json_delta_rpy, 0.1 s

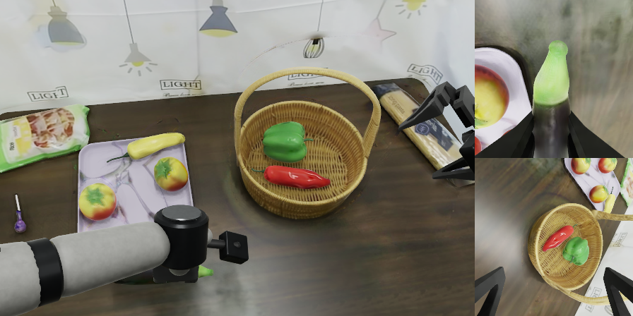R 336 -305 261, 23 64 -73, 71 40 58, 89. L 343 92 77, 3 14 -99, -97 25 1, 25. Camera 24 85 842, 54 -17 -82, -31 -95 0

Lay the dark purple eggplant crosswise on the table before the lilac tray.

{"left": {"position": {"x": -7.0, "y": -0.5, "z": -8.0}, "rotation": {"roll": 0.1, "pitch": 0.1, "yaw": 3.0}, "grip": 0.00}}
